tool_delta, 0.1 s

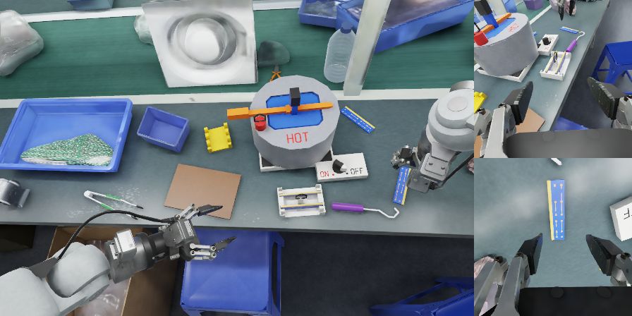R 322 780 330, 6 98 17, -91 -2 41, 59. L -110 698 195, 77 50 40, 41 9 -91, 69. Camera 850, -11 89 45, 99 12 0

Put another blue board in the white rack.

R498495500500498497501 L500500500500500500501
